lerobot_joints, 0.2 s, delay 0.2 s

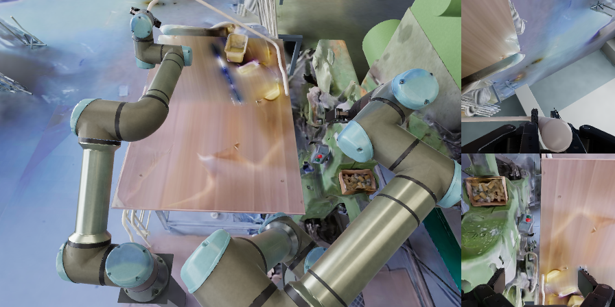R joints 44 -127 111 -96 -70 -42, 374 -337 462, 48 1 -88, 0 100 1, 88. L joints 85 -34 41 -164 -75 26, 1031 395 389, 90 20 -38, 1 87 49, 18. Camera -167 2 1084, 56 0 -83, 3 -100 2
{"right_j1.pos": 43.8, "right_j2.pos": -127.0, "right_j3.pos": 111.4, "right_j4.pos": -95.6, "right_j5.pos": -69.7, "right_j6.pos": -41.6, "right_grip.pos": 100, "left_j1.pos": 85.2, "left_j2.pos": -33.7, "left_j3.pos": 40.8, "left_j4.pos": -164.3, "left_j5.pos": -74.7, "left_j6.pos": 26.0, "left_grip.pos": 20}

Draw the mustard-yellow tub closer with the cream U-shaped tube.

{"right_j1.pos": 43.8, "right_j2.pos": -127.0, "right_j3.pos": 111.4, "right_j4.pos": -95.6, "right_j5.pos": -69.7, "right_j6.pos": -41.6, "right_grip.pos": 100, "left_j1.pos": 86.4, "left_j2.pos": -32.6, "left_j3.pos": 42.0, "left_j4.pos": -166.2, "left_j5.pos": -76.2, "left_j6.pos": 24.3, "left_grip.pos": 0}
